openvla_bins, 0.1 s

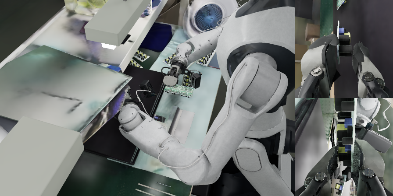R 94 -49 1276, -33 68 -66, -1 -70 -72, 17. L -96 -25 1273, -16 -48 86, 44 74 50, 16. Camera 1044, 0 -70 -72

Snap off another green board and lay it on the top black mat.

128 128 128 128 128 128 0 116 129 131 121 120 121 0
